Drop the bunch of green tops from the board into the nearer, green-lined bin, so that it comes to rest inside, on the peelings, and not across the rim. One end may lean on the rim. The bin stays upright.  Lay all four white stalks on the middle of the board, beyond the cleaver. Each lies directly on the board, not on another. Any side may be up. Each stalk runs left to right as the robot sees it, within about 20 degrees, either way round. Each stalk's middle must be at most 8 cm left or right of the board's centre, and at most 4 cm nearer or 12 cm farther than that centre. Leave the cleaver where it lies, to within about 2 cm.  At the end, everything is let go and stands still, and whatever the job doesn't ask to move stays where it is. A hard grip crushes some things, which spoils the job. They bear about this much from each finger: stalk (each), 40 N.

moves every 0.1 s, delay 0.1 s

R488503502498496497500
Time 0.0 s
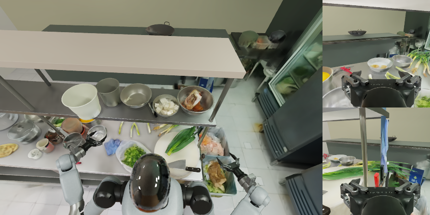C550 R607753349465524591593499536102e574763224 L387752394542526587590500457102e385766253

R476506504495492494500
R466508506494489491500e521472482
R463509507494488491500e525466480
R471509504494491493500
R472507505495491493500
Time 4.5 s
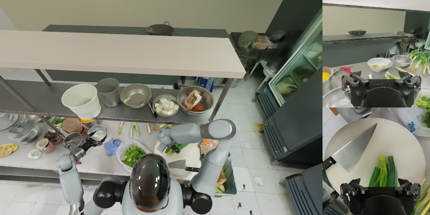C550 R524768368521597513426508567102e573642336 L387752394542526587590500457102e385766253

hold
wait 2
R494508507
R487518513500499499500
R492527512
R500531509
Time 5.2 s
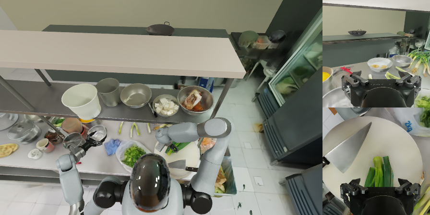C550 R521772371521597513425508566102e569645339 L387752394542526587590500457102e385766253

R506528505
R505524503
R504517502
R503512501
R501506501
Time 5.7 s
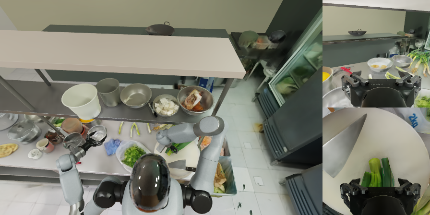C550 R523783374522597513425508566102e567651346 L387752394542526587590500457102e385766253

R500502500e503506503
R500501500500500500460e503504502
R499501499500500500460
R501502498499501500460
R503503495499501499460
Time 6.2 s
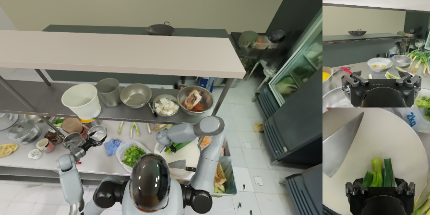C550 R522783375521597514425507566087e567653346 L387752394542526587590500457102e385766253

R503503495499501499460
R503503495499500499460
R500492493
R497481490
R485471487
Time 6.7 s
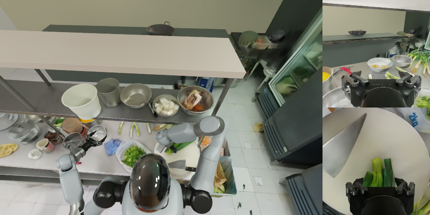C550 R523782373523597513426509566086e567651346 L387752394542526587590500457102e385766253

R477467484
R483480489
R493493497
hold
hold
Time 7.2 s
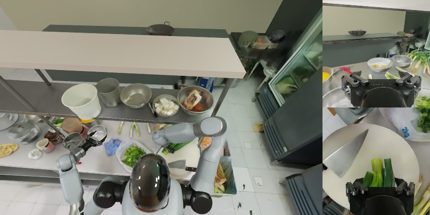C550 R517772369522597513425508566086e565646342 L387752394542526587590500457102e385766253

R492491488497501500490
R484481477494501500490
R476471471493501500490
R474466467492502499490
R475463465492503499490
R476462464492504499490
